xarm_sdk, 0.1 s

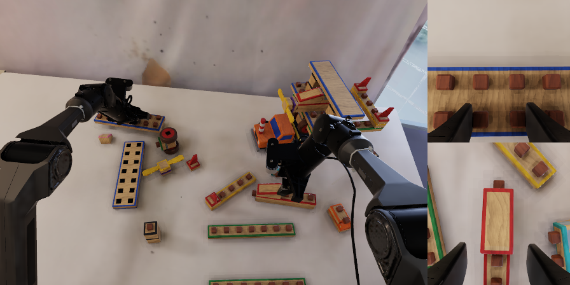R 386 -162 91, -1 26 -97, 100 -2 -2, 49. L 578 309 57, 47 -3 -88, -6 -100 0, 45. Camera 2 -36 733, 60 8 -79, 13 -99 0
right.set_servo_cartesian([385.6, -161.7, 91.4, -178.8, -14.9, 88.6])
right.set_gripper_position(414)
left.set_servo_cartesian([577.9, 309.4, 56.5, 179.9, -28.2, -3.3])
left.set_gripper_position(387)

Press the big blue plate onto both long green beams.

right.set_servo_cartesian([385.6, -161.8, 91.5, -178.8, -14.9, 88.6])
right.set_gripper_position(422)
left.set_servo_cartesian([538.3, 330.5, 108.3, 179.5, -28.8, 7.1])
left.set_gripper_position(0)
